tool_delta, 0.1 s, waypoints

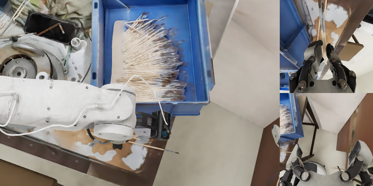R 346 718 173, 16 60 78, 98 -1 -19, 120. L -51 899 206, 0 100 4, -7 4 -100, 7. Camera 1008, 0 94 34, 100 0 0

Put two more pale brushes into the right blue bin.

L507486487502501499493
